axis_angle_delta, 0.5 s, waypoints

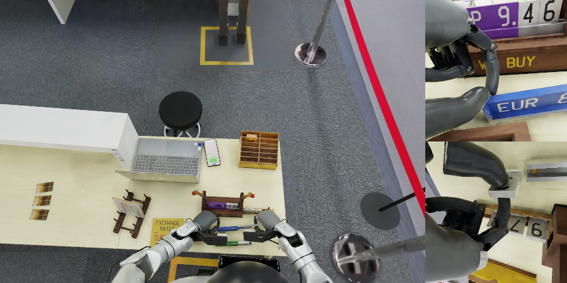R 351 -145 44, -4 34 -94, 99 11 0, 6, tips 64 101 103, 63 113 139, 46 91 76, 21 106 83, 1 113 79. L 331 33 45, -9 -43 -90, -94 33 -7, 0, tips 58 -117 75, 55 -127 120, 32 -104 59, 13 -114 66, -8 -116 61. Camera 71 36 1385, 47 3 -88, 6 -100 0

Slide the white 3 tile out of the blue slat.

right position: 0.1 -1.0 2.5; rotation: -0.03 0.66 -0.75 0.7; gripper: 0.0; thumb: 0.0 0.0 0.0; index: 0.0 0.1 0.0
left position: 0.0 0.0 0.0; rotation: 0.76 0.53 0.37 0.4; thumb: 0.0 0.0 0.1; index: 0.0 0.0 0.0
